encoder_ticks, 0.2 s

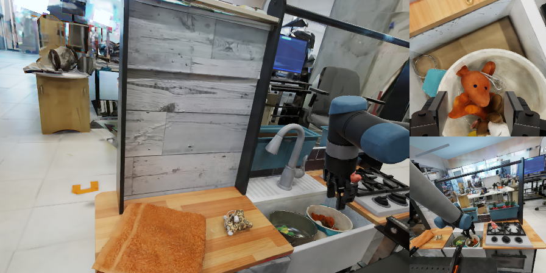R joints -197 -35 98 -156 -106 93, 624 -127 141, -4 -28 -96, -94 35 -6, 45. Camera 266 489 490, 85 -39 -35, -36 -92 15
-196,1651,3167,273,838,3110,45

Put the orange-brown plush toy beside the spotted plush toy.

-185,1664,3180,237,828,3064,45
